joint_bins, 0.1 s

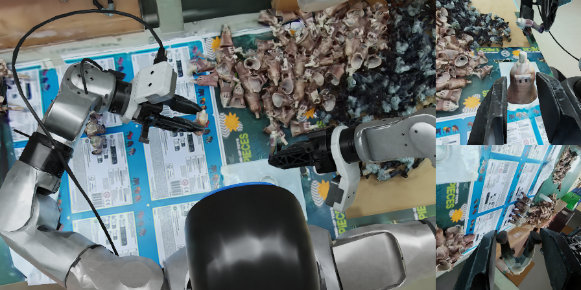R joints -11 -85 13 -30 -51 -52 -1, 172 -86 156, 12 79 -61, -29 61 73, 35. L joints -63 58 -51 6 -56 21 -77, 246 28 181, -33 -87 -38, -94 25 23, 22. Camera 15 39 1004, 22 -4 -97, -18 -98 0

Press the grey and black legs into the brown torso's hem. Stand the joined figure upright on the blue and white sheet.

116 144 131 130 101 122 108 0 141 133 134 119 109 132 139 0
